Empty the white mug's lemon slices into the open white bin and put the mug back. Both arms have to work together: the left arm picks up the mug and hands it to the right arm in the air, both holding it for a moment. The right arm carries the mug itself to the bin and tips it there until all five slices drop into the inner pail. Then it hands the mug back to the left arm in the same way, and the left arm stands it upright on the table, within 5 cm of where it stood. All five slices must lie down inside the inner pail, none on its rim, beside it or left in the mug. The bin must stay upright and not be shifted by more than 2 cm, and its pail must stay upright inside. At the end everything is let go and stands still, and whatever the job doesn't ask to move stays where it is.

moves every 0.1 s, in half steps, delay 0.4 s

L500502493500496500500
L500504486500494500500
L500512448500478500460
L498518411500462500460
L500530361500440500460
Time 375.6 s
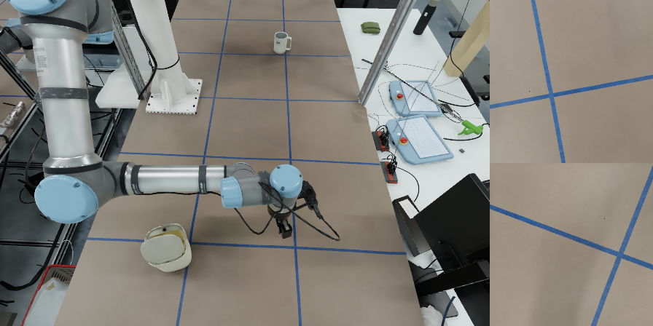C556 R528712337501600508532507406088 L548701716500600501477501403088

L499538319500422500490
L499544288500410500468
L497548270500402500482
L498550260500398500494
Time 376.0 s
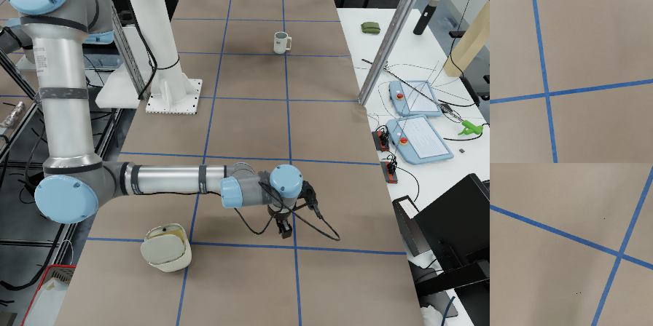C556 R528712337501600508532507406088 L548702711500600502486501401081

L497552256500394500494
L496552254500394500500
L494552255499394498500
L495548271499402498500
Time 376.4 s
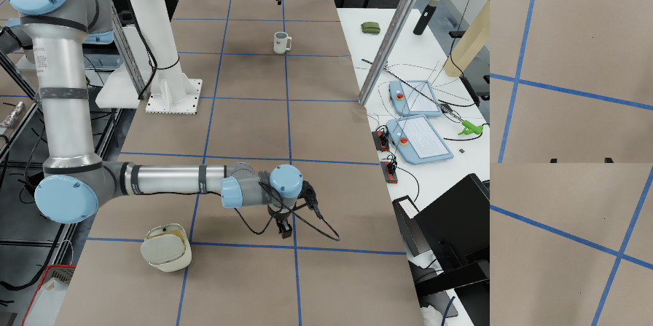C556 R528712337501600508532507406088 L548708688499600502521502402045

L494544288499410498500
L496534332500430500500
L495528373500446500500
L498518418500466500500
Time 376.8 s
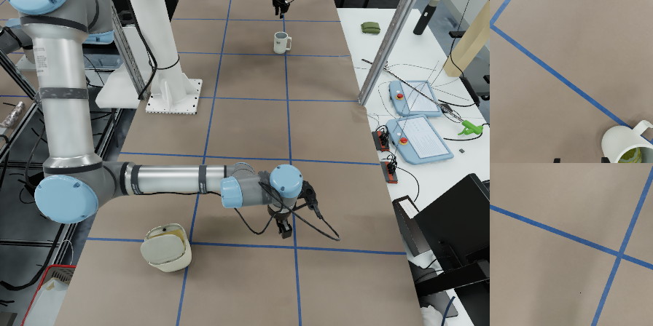C556 R528712337501600508532507406088 L548714659498600501561502421041

L498512452500480500500
L498506475500488500500
L499504487
L500502493
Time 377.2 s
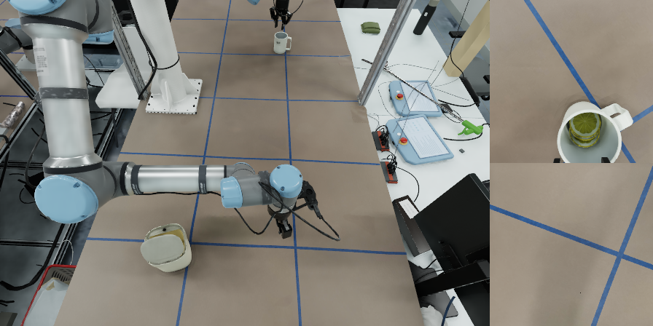C556 R528712337501600508532507406088 L547718638499600500583501444041

L500502496
hold
hold
hold
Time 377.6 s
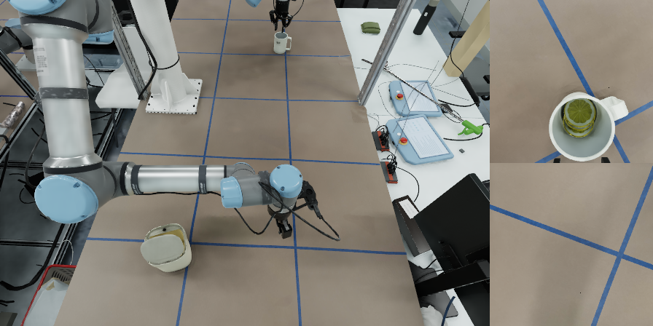C556 R528712337501600508532507406088 L547719634499600500586501449041

hold
hold
hold
L496500505500494500500
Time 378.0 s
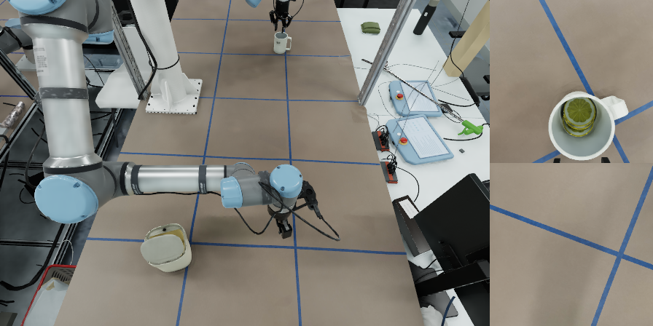C556 R528712337501600508532507406088 L547719634499600500587501450041

L492500510500486500500
L479516527499460498500
L467530542499436498500
L466560543501432497500
L467584542501436497500
L476592529499454498500
L485594521500470500500
L490574514500484500500
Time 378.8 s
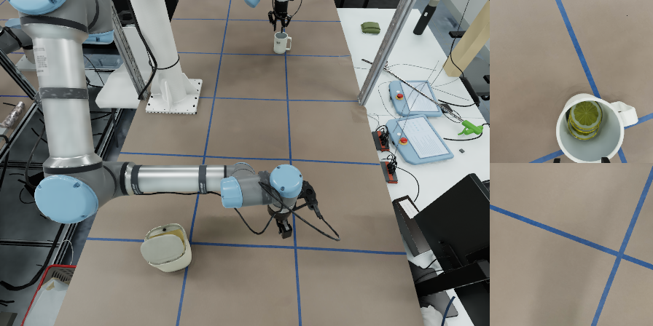C556 R528712337501600508532507406088 L545721636499600500593501462041

L494556509500492500500
L497534507500496500460
L498520504500498500460
L499510503500498500460
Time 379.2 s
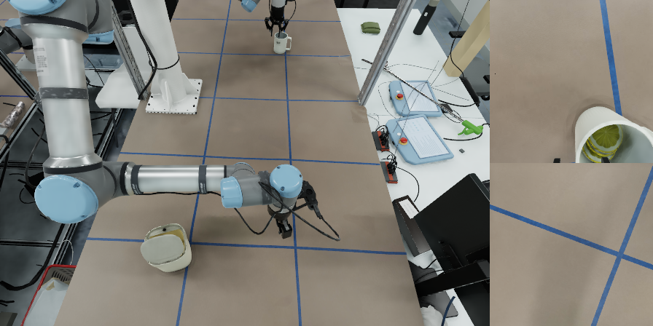C556 R528712337501600508532507406088 L542731640500600500598500483041

L499504503
L499502503500498500472
L499500503500500500486
L499500503500500500494
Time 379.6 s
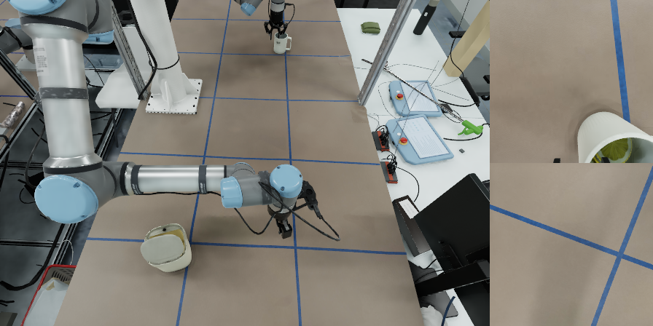C556 R528712337501600508532507406088 L542736640500600500599500485035

L498500504500500500494
L498500504500500500494
hold
hold
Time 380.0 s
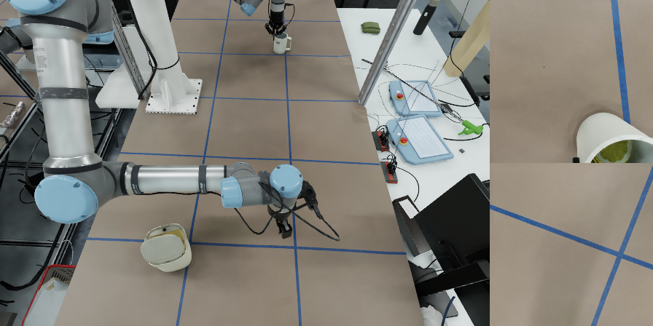C556 R528712337501600508532507406088 L542736640500600500599500485006

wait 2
R500500504 L499494503
R499498510 L500488500
R500494540503500493500 L500460500
R499490569504498488500 L502430496
R500484620508498479500 L504388481500510500494
R500480661511496472500 L504356465500518500494
R499474697512496466500 L507338432500544500494
R498470721514496463500 L509330402500566500494
R497468739515496460500 L514346373500594500494
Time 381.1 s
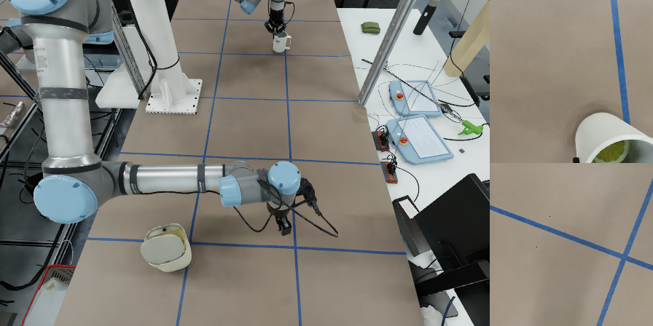C556 R528712340503600509533507406088 L541733640500600500599500485006

R495466747517496459500 L519362353500614500494
R495464751518496458500 L525394337500628500494
R495464754518496458500 L530420327499636498494
R495462754518496458500 L536448317499642498494
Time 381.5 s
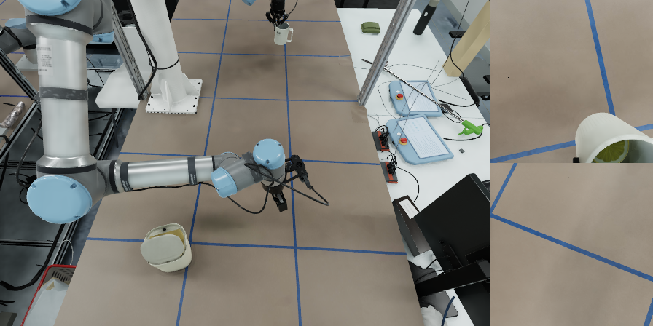C556 R529710362516598513535506407088 L542715633500600500595500470006

R495462754518496458500 L539470310500644500494
R495462754518496458462 L541482303500646500494
R494462752518496458462 L544490297500646500494
R495460754518496458462 L545494290500646500494
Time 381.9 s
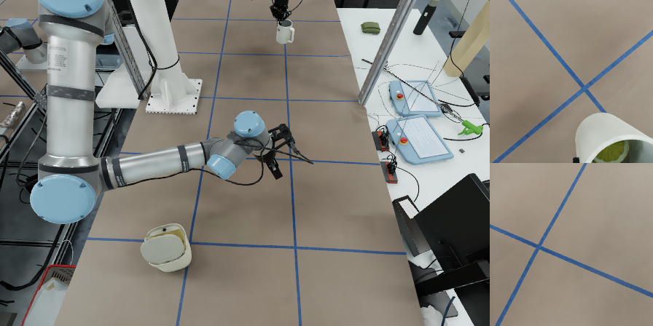C556 R529706391532593519538506408088 L545702615500600500569500428006

R495460754518496458490 L545496282500646500494
R494460752518496458477 L544496274500646500494
R494460752517496456492 L542496267500646500494
R494460752517496456500 L537496263500640500494
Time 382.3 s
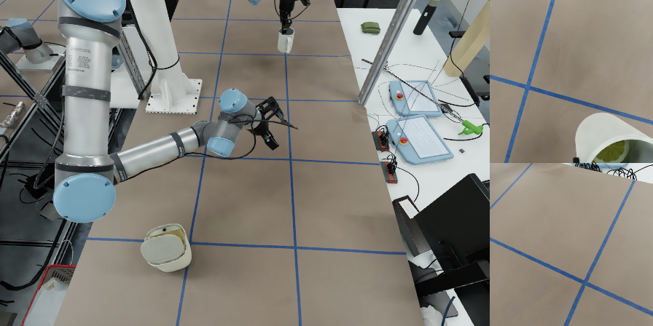C556 R528702421547584525540505409081 L550699592500600500516500401006

R494460752517496456500 L533496264500634500494
R493462751517498459500 L525496285500612500494
R492462749517498459500 L518496307500594500494
R492466735516498462500 L512496350500564500494
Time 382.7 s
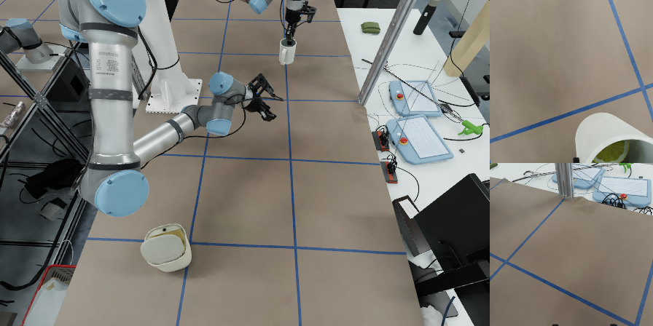C556 R528698451561573532543504410050 L555699566500600500456500410006

R492468720514498463500 L507496387500542500494
R493472684511498469500 L503496427498524501494
R494476651510498475500 L502496454498514501494
R495484608505498482500 L500498474498506501494
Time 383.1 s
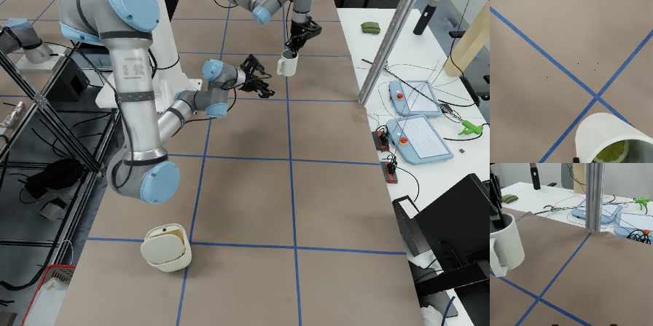C556 R528694481572558537545502411051 L559699540500600501419500441006

R497488570504498488500 L499498484
R498492542503500493500 L498498489
R499496522 L498498494
R500498512 L498496494
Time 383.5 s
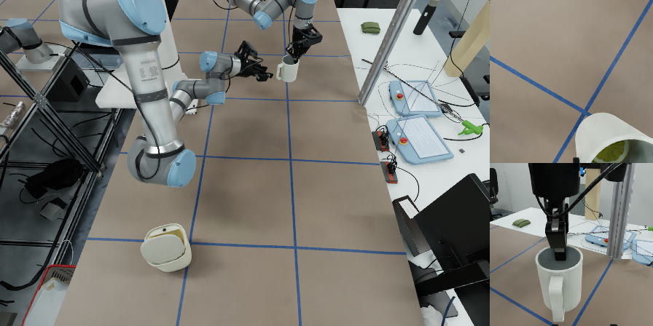C556 R527691504579546541546500411051 L559699530500600501412500453006

R499498506 L498496494
R499498503 L500496496
L500496496
L500496496
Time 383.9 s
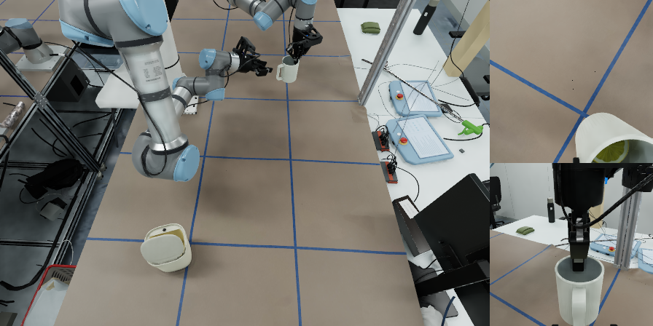C556 R527690511580543542546500411051 L559699529499600500412500453006

L500496496
L500498496
hold
hold
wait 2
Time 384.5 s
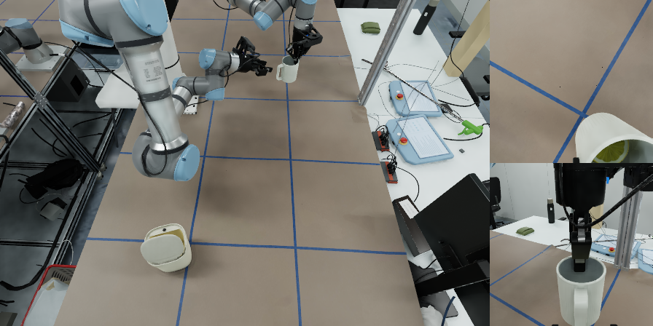C556 R527690511581542541546500411051 L559699529499600500412499453006

R505502504
R508504505
R527514513
R547522522
R566530529
R579534535
R576534535
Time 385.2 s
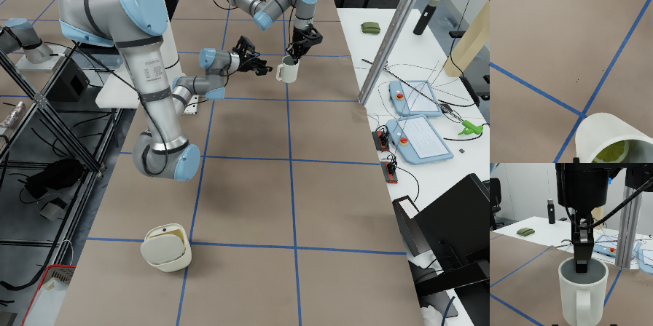C556 R527690512581542542546500411051 L559699528499600500412499453006

R570530532
R553524523
R537516514
R524510508500500500460
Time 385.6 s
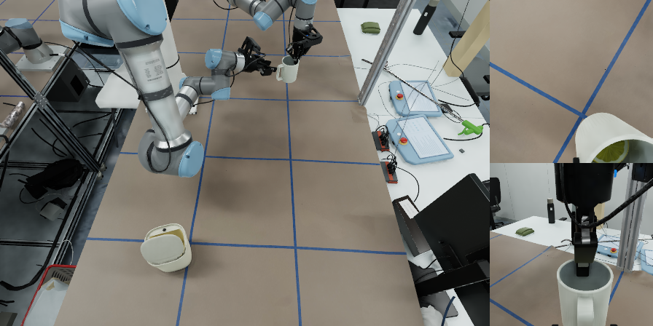C556 R533693515581542542546500411051 L559699528499600500412499453006

R514506503500500500460
R509504499500500500460
R505502497
R502502496500500500464
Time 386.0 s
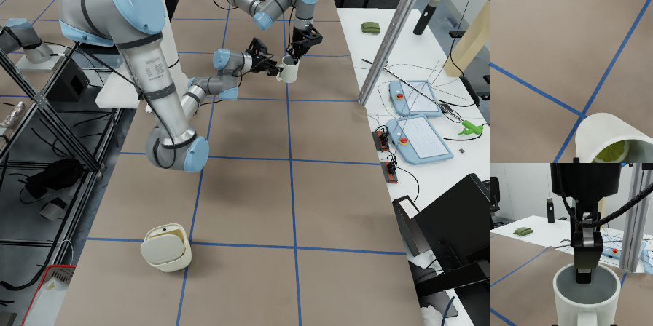C556 R540696518581542542546500411051 L559699528499600500412499453006

R502500496500500500479
R501500497500500500481
R501500497500500500481
R501500497500500500481
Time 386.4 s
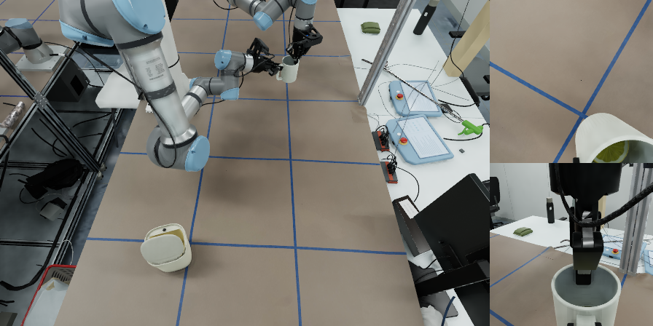C556 R541696519580542542546500411021 L559699528499600500412500453006

hold
L500500500500500500536
L500498500500500500536
L500492500500500500536
L500484500502500499536
L501454502502500499524
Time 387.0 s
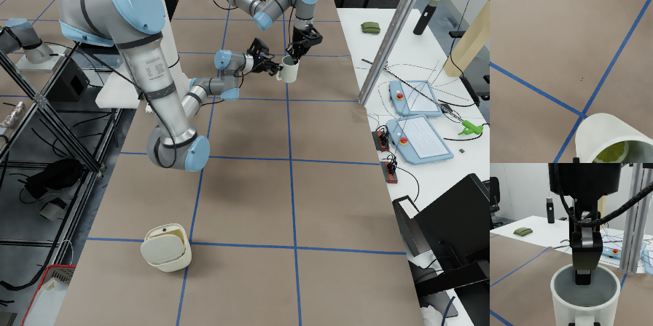C556 R541696519580542542546500411020 L559699528499600500412499453006

L501426502501500497510
R499500491 L503402501
R495500484 L501390502
R481500455500510500490 L487410506
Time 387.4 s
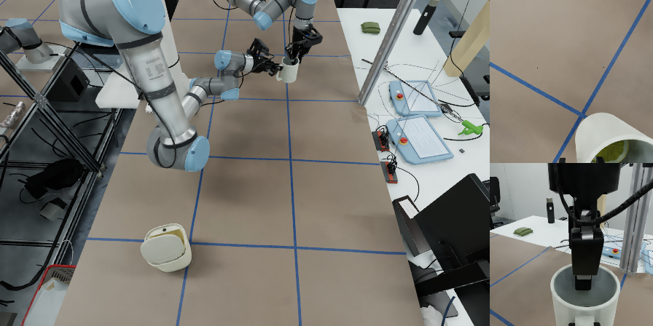C556 R541696519580542542546500411020 L559698528499600500412499453037

R467498429500520500490 L474432512
R451498392500540500490 L461456517
R433500365498556501490 L453474520
R428500342498574501490 L462488522
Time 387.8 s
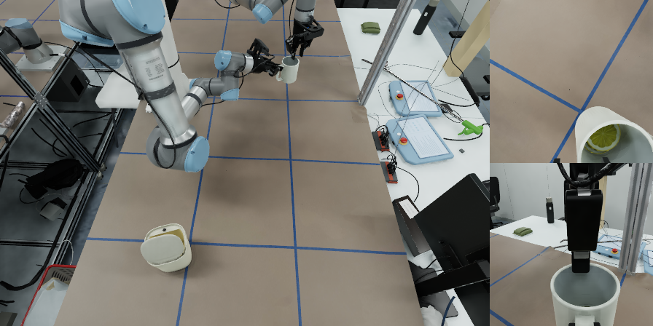C556 R541696518581542542546500411019 L559689529500600501412500453042

R426498327499586498490 L469494515
R429496320499594498490 L480498510
R430492317498598497490 L489500505
R431490319498600497490 L495500503
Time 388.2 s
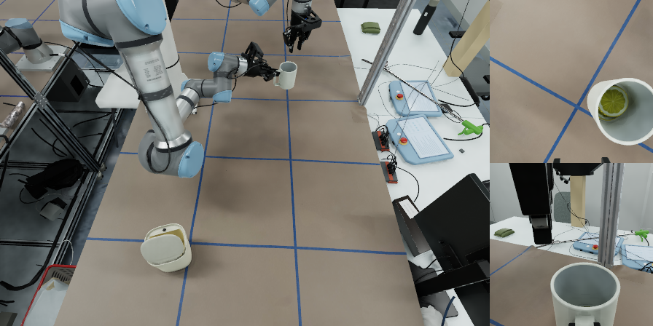C556 R536696506585543530533500405019 L555682530500600500412500453042

R429490316498602497490
R424490312498606497490
R417488304498612497490
R407488296498618497490
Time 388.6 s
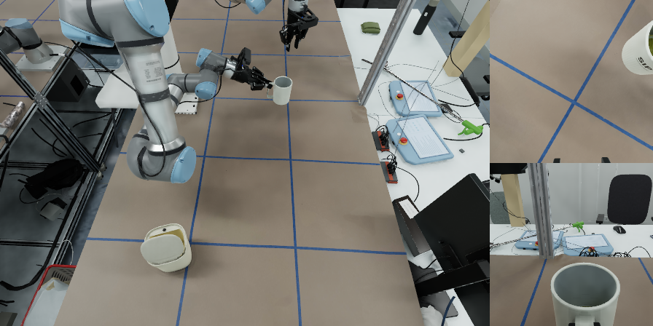C556 R528697485590544496496500400019 L552682531500600500412500453042

R398486290498622497490
R395482285497626495490
R393480289497624495490
R394480302497618495490
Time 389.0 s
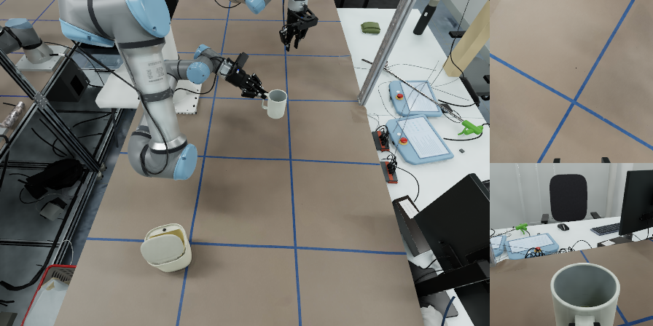C556 R522697468583544466462499407019 L552682531500600500412500453042

R395484315496612498490
R393486326502608503490
R388486334507606507490
R380486339517604515490
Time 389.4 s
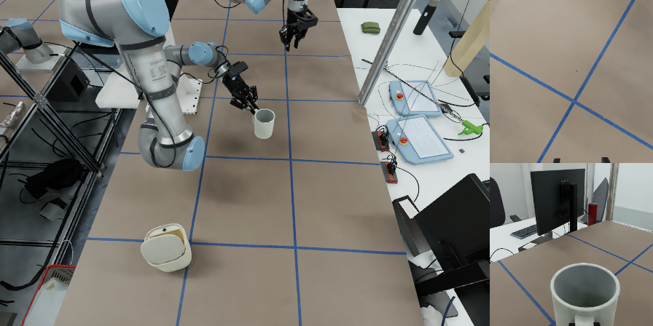C556 R510696444557544430423499436019 L552682532500600500412501453042

R374484341524604520490
R369482341533602529490
R366482341537602536490
R371484345539596539490
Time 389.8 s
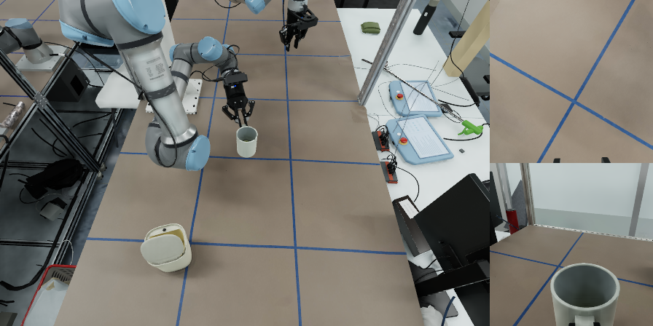C556 R498695422520545413403498477019 L552682532500600500412501453042

R380486351538590542490
R398490373533576538490
R416492393526562533490
R440496424518544524490
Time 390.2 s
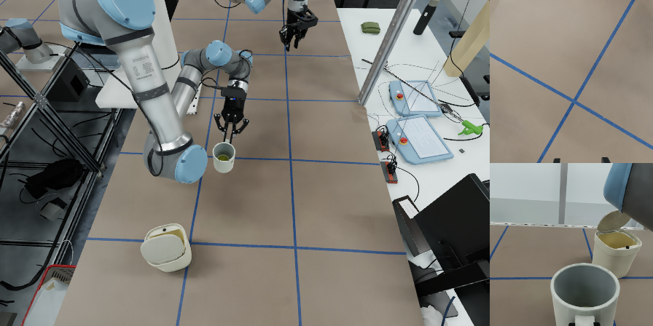C556 R483693402477554419403488519019 L552682532500600500412501453042

R460498447513530518490
R476500470506518510490
R487500482504510507490
R493500493502506503490
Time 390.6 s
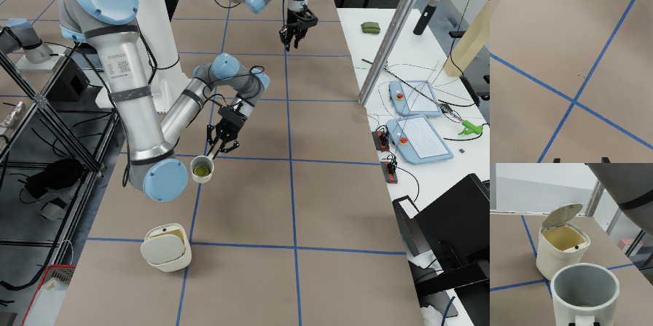C556 R470691385444557440417468546019 L552682531500600500412501453042

R497500495
hold
hold
hold
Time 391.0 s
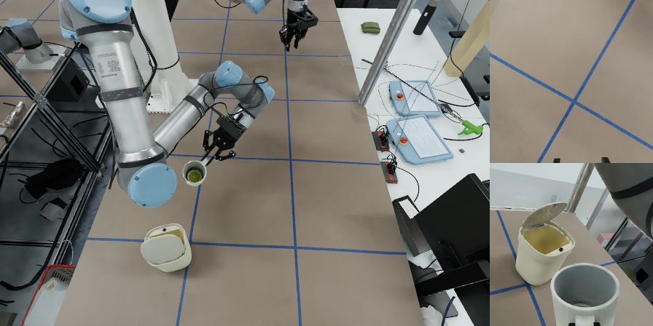C556 R466691381436557448424462553019 L552682531500600500412501453042

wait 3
R495500496501498502490
R492500491504498502490
R476496466513496509490
R461494442523494514490
R440492405539492525490
R421490379555490534490
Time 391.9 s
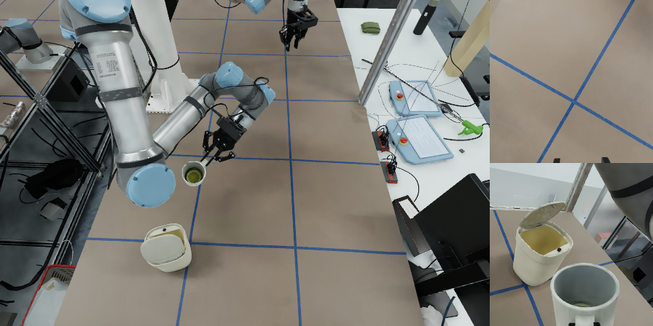C556 R466691380435556449425461553019 L552682531500600500412500453042

R409496356567488543490
R399502344575486547490
R400516341581484550490
R401528343583484552490
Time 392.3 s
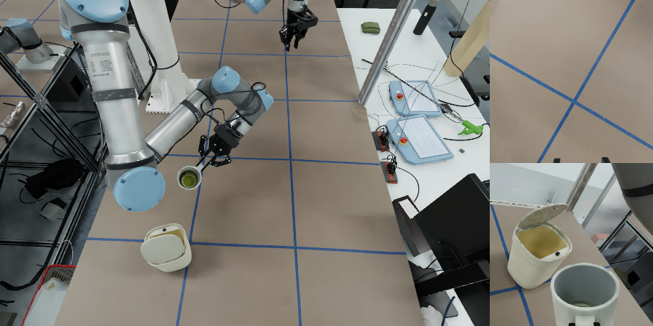C556 R462691373432556453426452548019 L552682531500600500412500453042

R413538359585484553490
R425546374585484553490
R445544402584486554490
R461542423583486552490
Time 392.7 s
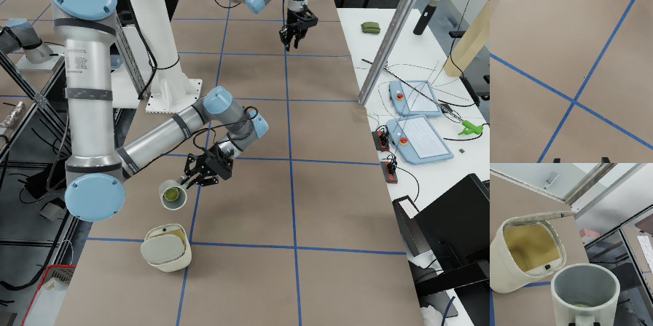C556 R451691355424554465436428527019 L552682531500600500412500453042

R479534447577490551490
R491526463573492548490
R502518473568496547490
R508514479563498548490
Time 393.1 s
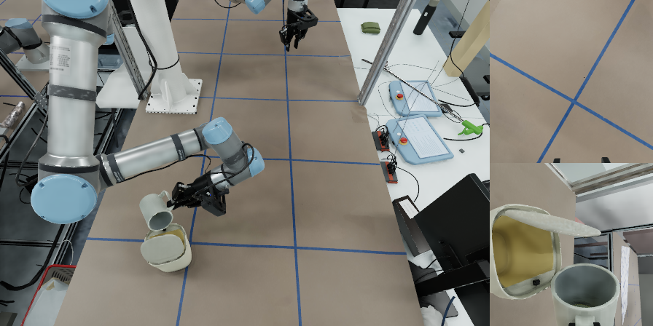C556 R442696340414546478454411494019 L552682531500600500412500453042

R510510479560498547490
R512510481558500546490
R511510484553500542490
R512508485548500538490
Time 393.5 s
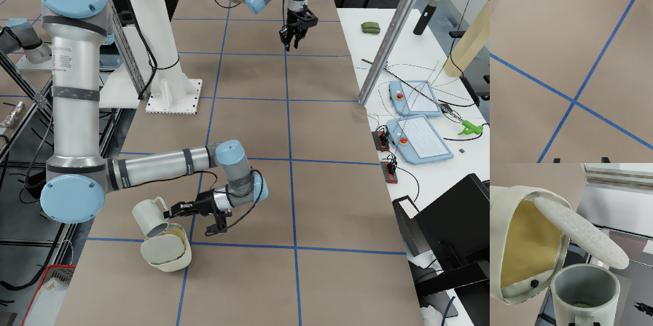C556 R440699334406533487474410465019 L552682531500600500412500453042

R510506489535500530490
R507504493526498522490
R505504497516498514490
R503502498509498506490
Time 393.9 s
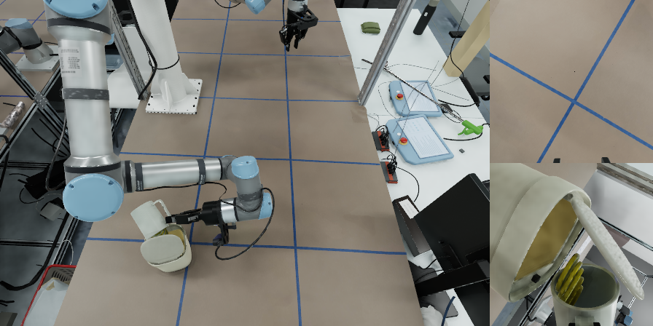C556 R441701332402517493490418444019 L552682531500600500412500453042

hold
hold
hold
hold
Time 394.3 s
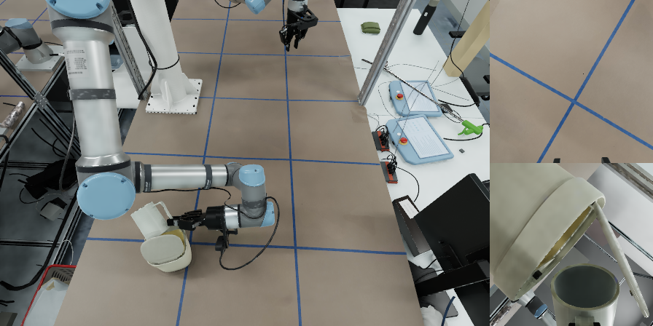C556 R442701331400508494498425434019 L552682531500600500412500453042

hold
R503498505
R506496510
R518486536492500495490
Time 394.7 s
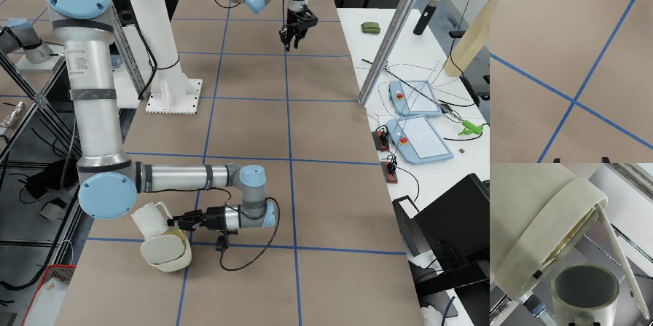C556 R442701331400507494499426433019 L552682531500600500412500453042

R531476561487500491490
R551462607469500477490
R569448646455500462490
R584440681431502444490
R593436704415502429490
R604442713399502415490
R613448717389502407490
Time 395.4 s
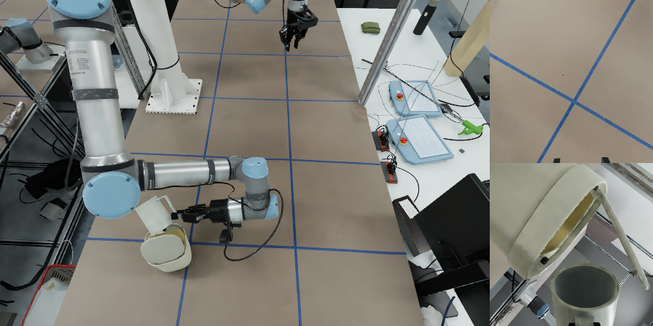C556 R445699337401510493496422437019 L552682531500600500412500453042

R625466712385500400490
R635484710383498397490
R647502710380490389490
R657516711378480381490
